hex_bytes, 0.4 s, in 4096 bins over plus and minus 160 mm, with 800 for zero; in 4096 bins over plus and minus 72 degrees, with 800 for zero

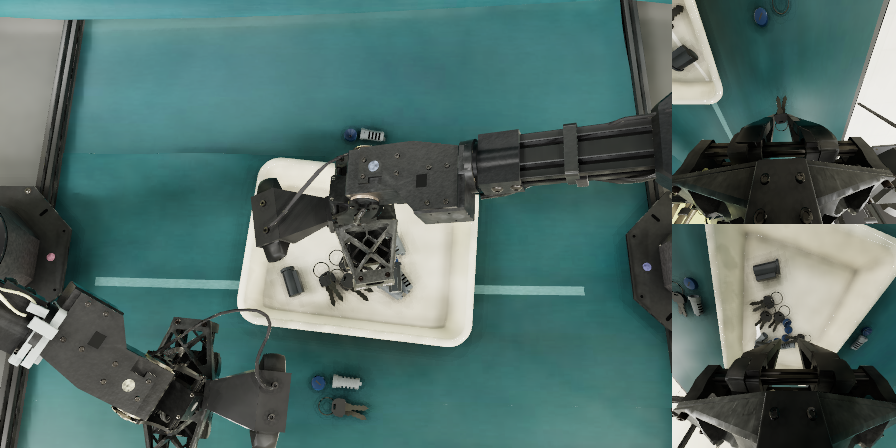R 23 734 207, 2 100 0, -14 0 99, 28. L -173 743 19, 0 100 1, -10 1 -99, 20. Camera 797, -2 96 29, 100 2 0

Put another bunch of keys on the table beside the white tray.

7F87FB84F8007FF7FC87E7FA803843800800800C8F
